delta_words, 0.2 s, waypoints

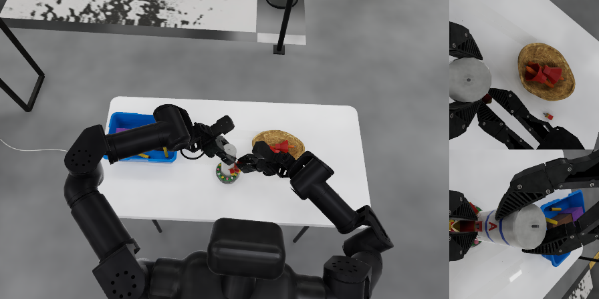R 79 1122 488, -64 72 29, 40 -2 92, 16. L 34 1070 510, 46 87 18, 36 1 -93, 56. Camera 1298, 1 90 44, 100 -1 0

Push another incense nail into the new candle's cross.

R left 8 up 1 away 3 tipaway 0 close 16 L down 2 near 1 tipaway 0 close 13
